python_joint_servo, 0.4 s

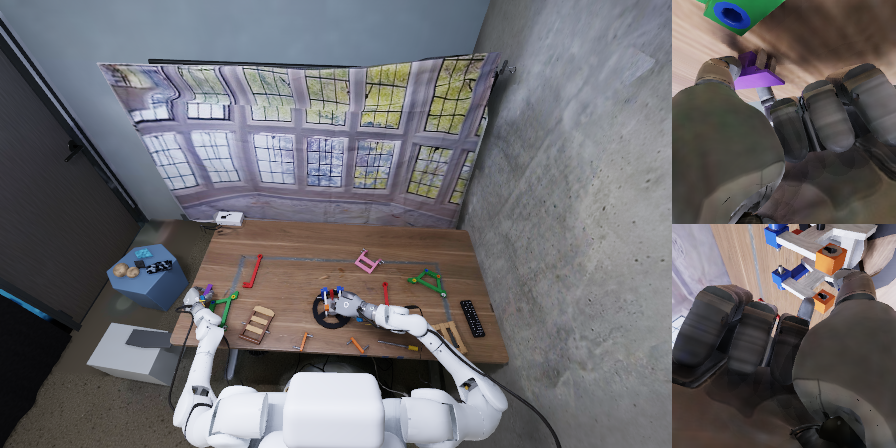R joints -49 -56 -24 -130 -64 34 17, 428 -22 156, 51 7 -86, -42 -85 -32, 30, tips -53 -149 232, -50 -185 232, -23 -147 130, -4 -151 127, 16 -156 123. L joints 59 39 -1 -79 3 32 20, 553 620 19, 50 -9 -86, 18 98 0, 20, tips -66 151 222, -66 180 222, -30 149 127, -9 149 125, 11 154 120. Camera -87 5 1293, 65 0 -76, 2 -100 1
right.servo_j([-0.847, -0.972, -0.427, -2.263, -1.123, 0.585, 0.299])
right.gripper.move(0.030)
right.move_thumb(-0.053, -0.149, 0.232)
right.move_index(-0.050, -0.185, 0.232)
right.move_middle(-0.023, -0.147, 0.130)
right.move_ring(-0.004, -0.151, 0.127)
right.move_little(0.016, -0.156, 0.123)
left.servo_j([1.033, 0.688, -0.023, -1.386, 0.047, 0.560, 0.349])
left.gripper.move(0.020)
left.move_thumb(-0.066, 0.151, 0.222)
left.move_index(-0.066, 0.180, 0.222)
left.move_middle(-0.030, 0.149, 0.127)
left.move_ring(-0.009, 0.149, 0.125)
left.move_little(0.011, 0.154, 0.120)

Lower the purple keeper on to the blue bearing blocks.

right.gripper.move(0.031)
left.servo_j([1.080, 0.736, -0.085, -1.547, 0.026, 0.682, 0.305])
left.gripper.move(0.000)
